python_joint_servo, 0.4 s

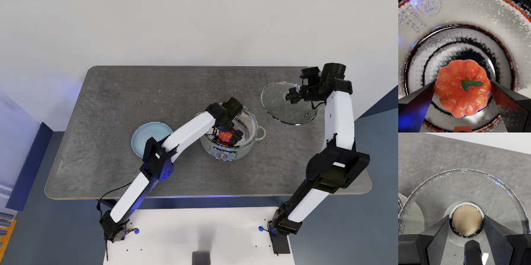R joints -18 105 104 -53 -21 -25, 467 -389 233, 60 16 -78, 24 -97 -1, 46. L joints -49 144 140 -62 -2 0, 385 -133 88, 26 -29 -92, -75 -66 -1, 76. Camera -82 18 876, 51 -3 -86, -2 -100 2
right.servo_j([-0.309, 1.824, 1.821, -0.928, -0.363, -0.435])
right.gripper.move(0.046)
left.servo_j([-0.863, 2.515, 2.449, -1.081, -0.027, -0.006])
left.gripper.move(0.076)

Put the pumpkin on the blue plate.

right.gripper.move(0.000)
left.servo_j([-0.863, 2.460, 2.577, -1.182, -0.027, -0.008])
left.gripper.move(0.035)
